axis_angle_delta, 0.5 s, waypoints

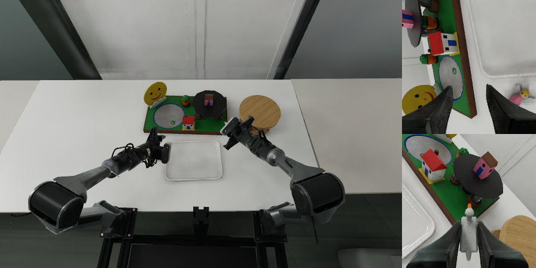R 355 -149 152, 74 35 -57, 63 -65 43, 22. L 298 146 116, 67 -32 -67, -66 16 -73, 45. Camera -137 -21 907, 52 0 -86, 0 -100 0

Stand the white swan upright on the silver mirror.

right position: 8.8 17.6 0.0; rotation: 0.73 0.68 -0.03 13.7; gripper: 0.9
left position: -0.8 1.8 -2.4; rotation: 0.87 0.35 -0.34 26.2; gripper: 4.4
